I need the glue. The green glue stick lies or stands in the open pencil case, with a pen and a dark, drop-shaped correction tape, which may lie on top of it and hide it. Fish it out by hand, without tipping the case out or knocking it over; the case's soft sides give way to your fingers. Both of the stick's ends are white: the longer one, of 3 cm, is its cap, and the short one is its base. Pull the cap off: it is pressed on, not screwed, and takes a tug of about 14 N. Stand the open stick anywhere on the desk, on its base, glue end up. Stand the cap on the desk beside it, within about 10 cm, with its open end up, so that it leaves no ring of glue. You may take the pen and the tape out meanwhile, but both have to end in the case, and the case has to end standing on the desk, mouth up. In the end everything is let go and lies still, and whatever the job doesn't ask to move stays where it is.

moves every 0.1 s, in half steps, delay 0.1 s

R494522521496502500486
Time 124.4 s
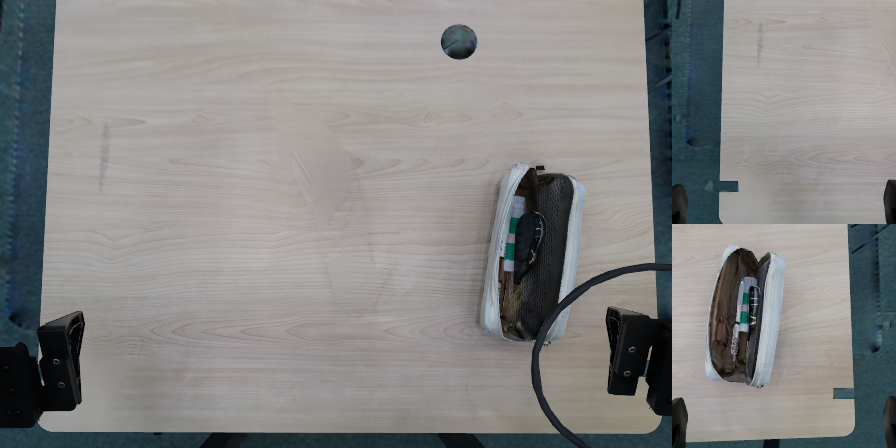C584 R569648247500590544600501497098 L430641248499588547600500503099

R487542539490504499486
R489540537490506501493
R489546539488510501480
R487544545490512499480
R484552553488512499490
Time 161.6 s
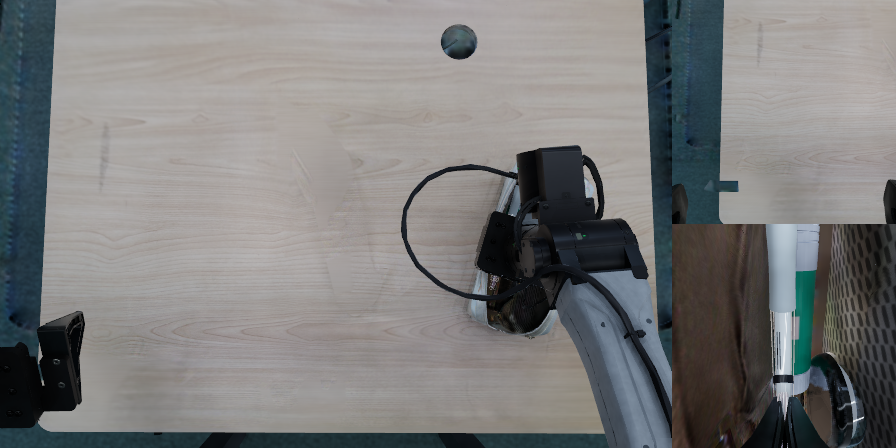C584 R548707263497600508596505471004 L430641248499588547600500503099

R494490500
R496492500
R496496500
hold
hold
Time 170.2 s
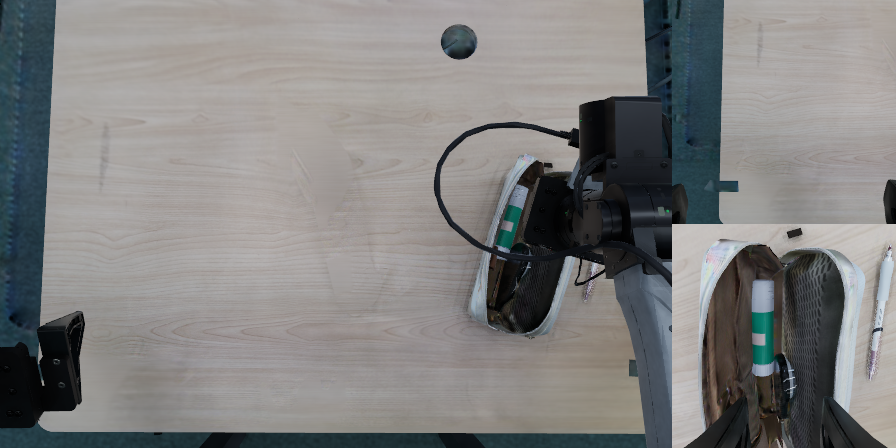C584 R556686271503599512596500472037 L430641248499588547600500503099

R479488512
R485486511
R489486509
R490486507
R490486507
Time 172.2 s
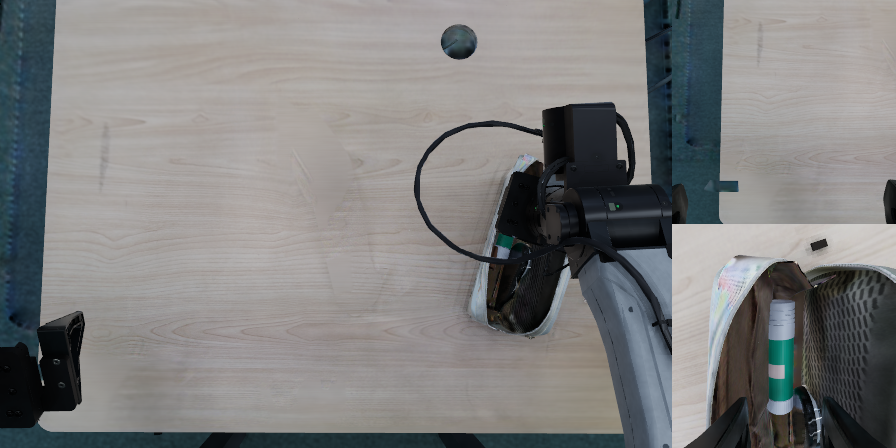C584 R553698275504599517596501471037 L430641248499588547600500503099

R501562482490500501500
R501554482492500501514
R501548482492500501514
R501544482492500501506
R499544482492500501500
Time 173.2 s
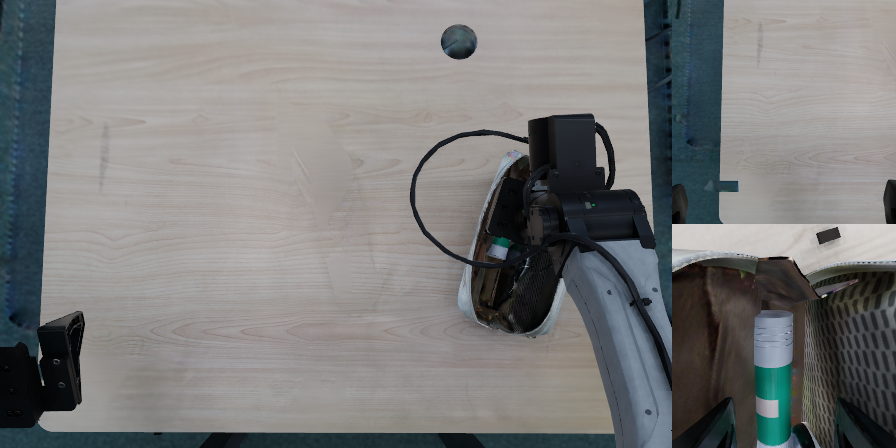C584 R553707275505599516595500470050 L430641248499588547600500503099

R499528480492498503500
R499528480492498503500
R499528480492498503500
R499522484494498502500
R499514490
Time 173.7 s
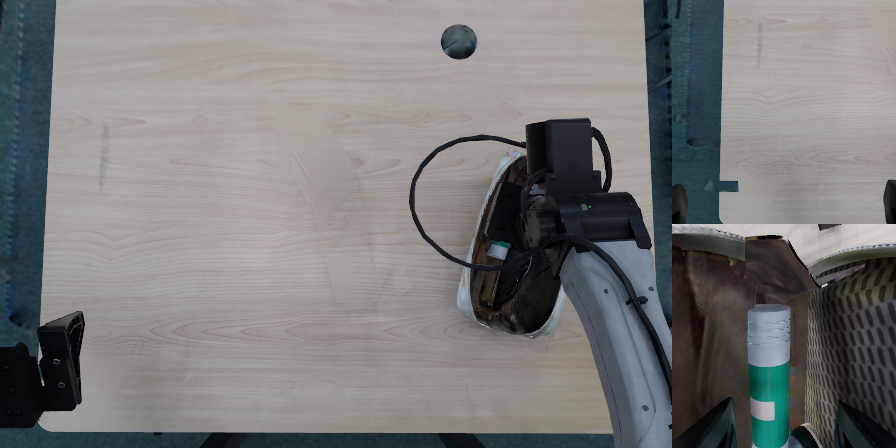C584 R553709273504599514596500470050 L430641248499588547600500503099

R499510492
R499508492
R500506494
R500506494
R500504494
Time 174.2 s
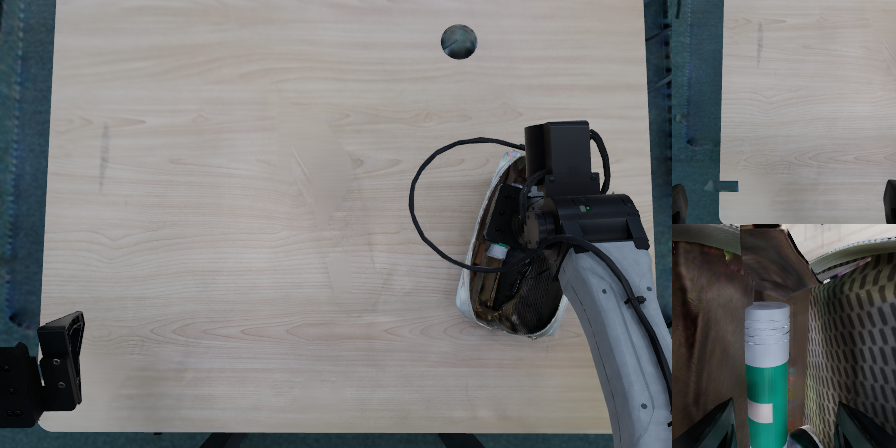C584 R553710273504599514596500471050 L430641248499588547600500503099

R500504494
R498504494
R498504494
R500504494
R500504496
R500504496
R498504496
R498504496
R500504496
R500502496
R500502496
R499502490498494500500
R501502486498488500500
R503500480498480500500
R504500478498472498500
R504498478498472498500
R507498481498480496500
R507498487498486496500
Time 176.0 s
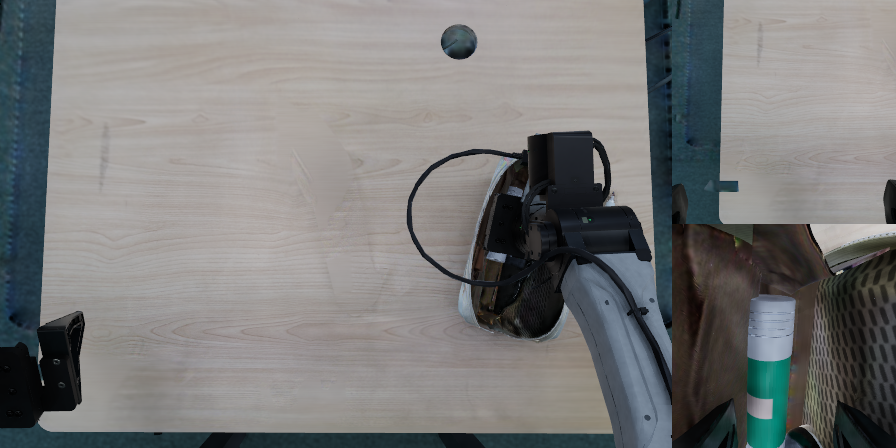C584 R553710271500599515598502481049 L430641248499588547600500503099

R507498491498490496500
R507498491498492496500
R507498491498494496500
R509498491498494494500
R509498491498494494500
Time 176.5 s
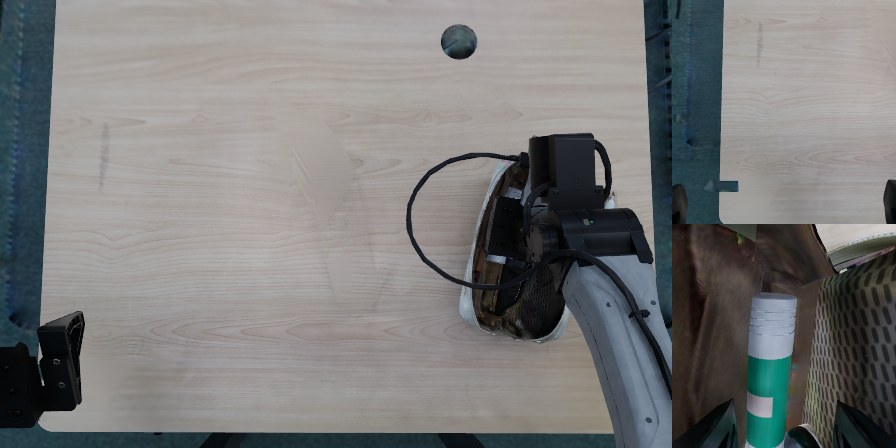C584 R552710271500599515598503483049 L430641248499588547600500503099

R509498491498494494500
R509498491498494496500
R509498491498494496500
R509498491498494496500
R509498491498494494500
R507498491498494494500
R502502498498500496500
R498508502498506496500
R500508502498506496500
R500510502498508496496
R500514500498510494500
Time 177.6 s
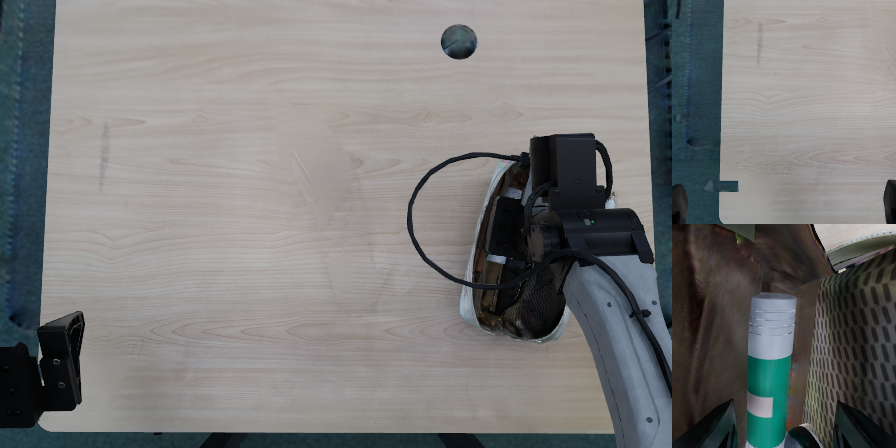C584 R552711271500599515598503481048 L430641248499588547600500503099

R500518500498508494494
R500516502500506494500
R500514502500504494500
R502514504500504494500
R500518504500504494500
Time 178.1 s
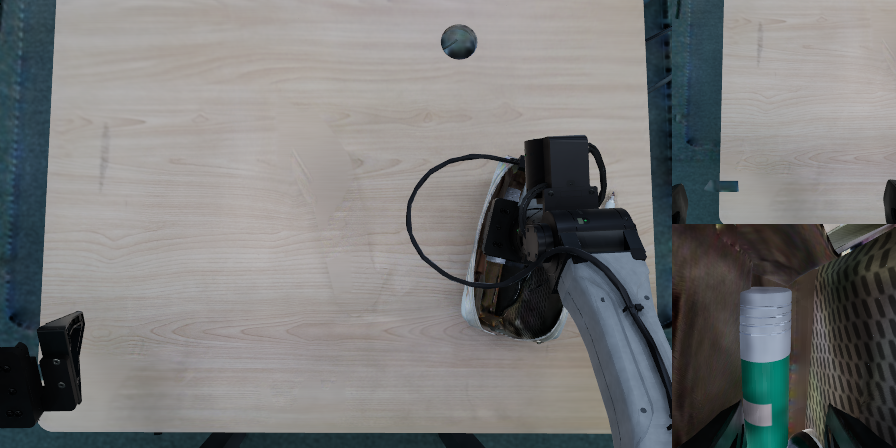C584 R552713270500599513598503478041 L430641248499588547600500503099

R500518504500504494500
R500516502500502494500
R500516502500502494500
R500514502500502494500
R500514502500502494500
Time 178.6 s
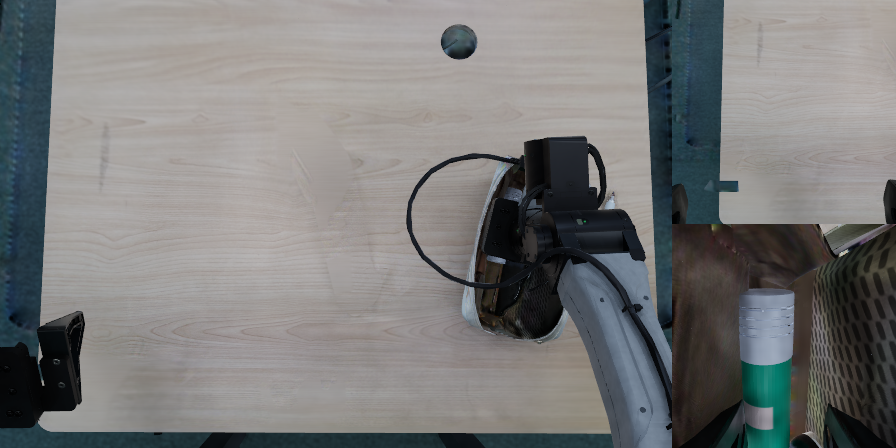C584 R552714270500599514597503477040 L430641248499588547600500503099

R500514502500502494500
R500514502498502494500
R500514502498502494500
R500514502500502494500
R500514502500502494500
R500514502500502494500
R500514502498502494500
R500514502498502494500
R498514506498502496496
R499514510496502500500
R497514512496500504493
R495508512494500506495
R497506512
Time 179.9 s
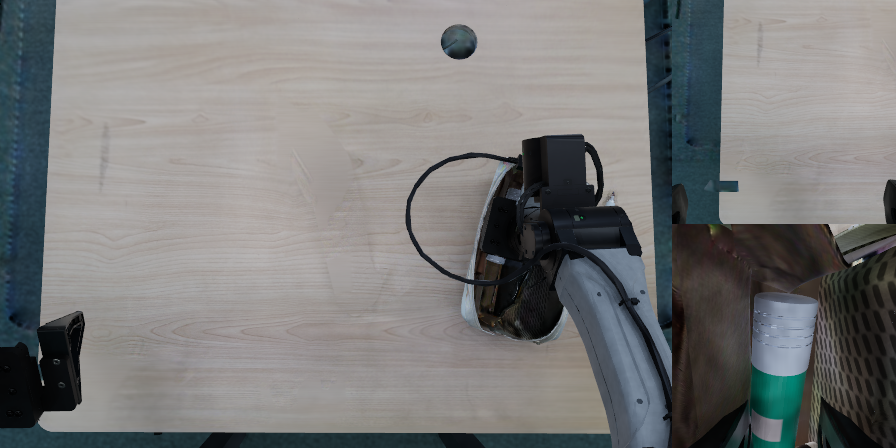C584 R551715270499599512597504478033 L430641248499588547600500503099

R497502512
R497502512
R497500512
R497500512
R497502512
R497500512
R497502512
R497500512
R497502512
R497500512
R497500512
R497500512
R497502508500504500500
R496502504
R498502504500506500468
R500502502500506500468
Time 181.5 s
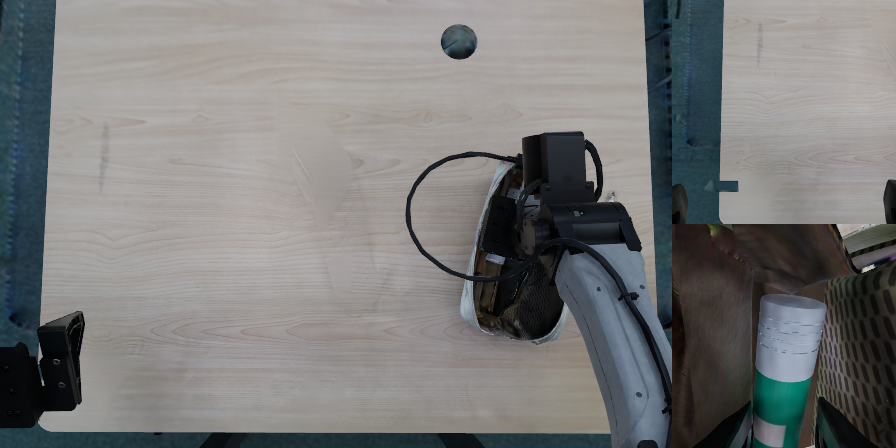C584 R551715270497599512597505477028 L430641248499588547600500503099

R504502500498506498477
R504502500498504496477
R506502502500504496477
R506502502
R504502500
R504502500
R504502500
R504502500
R504502500
R504502500
R504502500
R504502500
R504502500
R504502500
R504502500
R504502500
R506494500
R508488499498500496490
R510476503500500494490
R512466505502498494490
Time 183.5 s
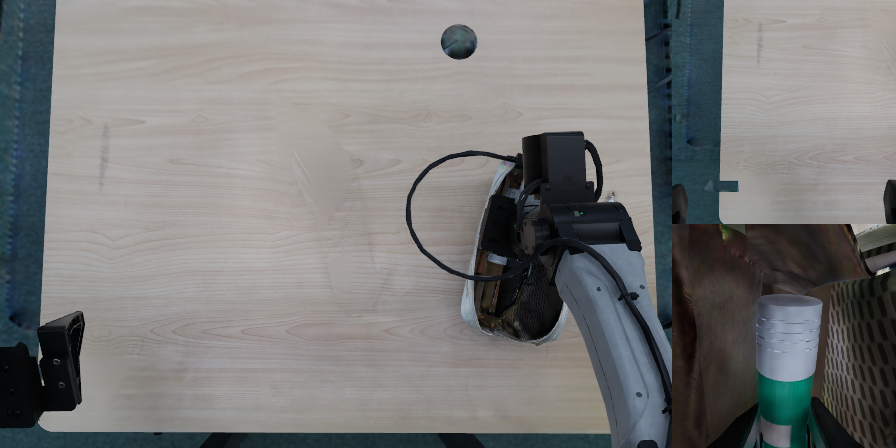C584 R551715270497599510597506476024 L430641248499588547600500503099

R515452511503496492490
R515438517507494489490
R516424525511492489490
R518414531515490489490
R517418541519492491490
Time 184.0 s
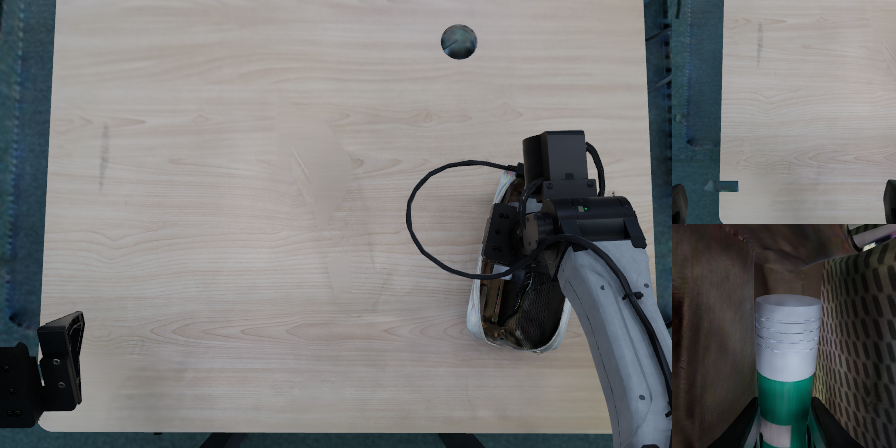C584 R552712265498600501598502478024 L430641248499588547600500503099

R513428545523494492490
R511436543523496492490
R511438541522496494490
R511438541522498494490
R509440541524498494490
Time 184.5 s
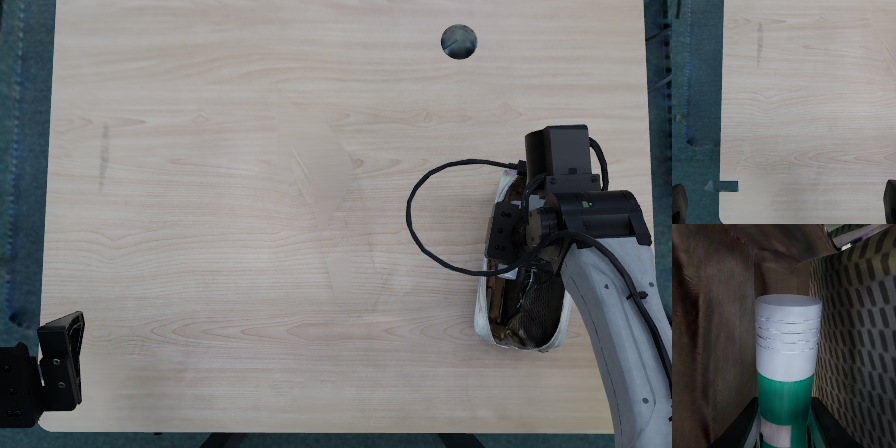C584 R552710266499600502598501480024 L430641248499588547600500503099

R509448533520498495490
R506460522514500497490
R503478514508500499490
R500494504
hold
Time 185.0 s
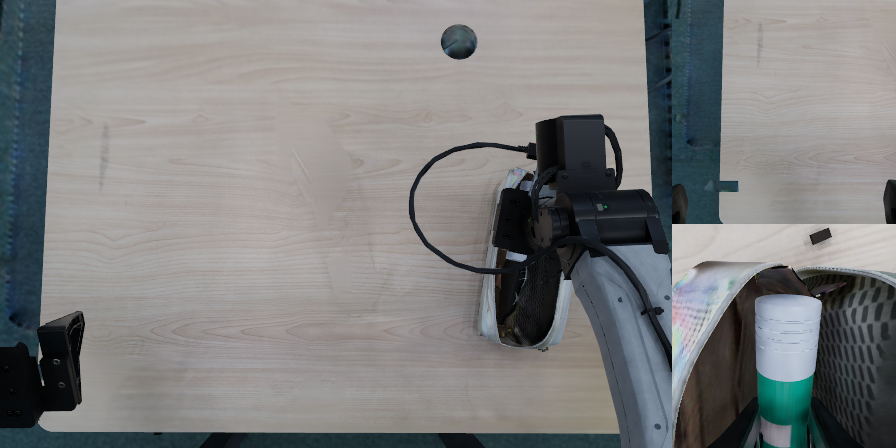C584 R553703271502599511598500481024 L430641248499588547600500503099

hold
R502484498 L515504509508508499500
R504468498 L527510516516516501500
R506446500 L546518521524524500495
R508432503 L560520522530532500495
R506424506 L566522523532536500495
